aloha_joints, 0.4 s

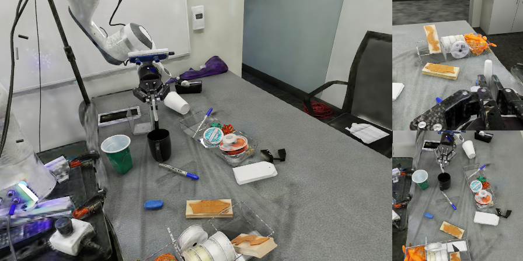R joints 25 24 1 -119 -46 85 -30, 430 -12 229, -25 -91 -33, -97 26 2, 10. Camera 246 -734 615, 34 75 -56, 89 -46 -7
[0.441, 0.411, 0.011, -2.078, -0.797, 1.479, -0.529, 0.11]

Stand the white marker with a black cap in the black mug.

[0.439, 0.558, 0.011, -2.038, -0.791, 1.557, -0.455, 0.00]
